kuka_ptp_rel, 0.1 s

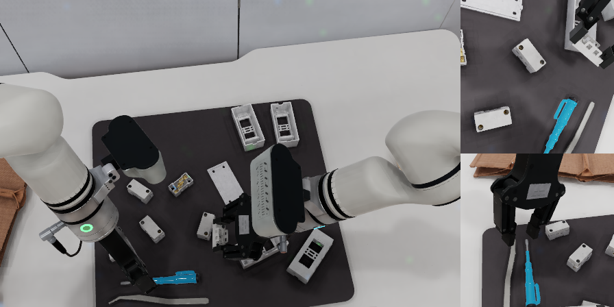R joints 71 85 -7 77 -153 -11 49, 322 14 85, 12 64 -76, 99 -12 5, 36. L joints -66 -84 -22 -61 -113 64 211, 282 133 80, -25 -22 -94, -85 -42 33, 34. Camera 92 34 789, 45 -6 -89, -13 -99 0

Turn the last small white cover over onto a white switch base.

R: PTP_REL {A1 -5.22, A2 0.13, A3 4.13, A4 0.59, A5 -1.36, A6 -1.02, A7 -3.39}
R: GRIP(0.2)
L: PTP_REL {A1 1.96, A2 0.79, A3 -1.53, A4 -0.44, A5 -2.28, A6 0.51, A7 0.43}
L: GRIP(32.8)
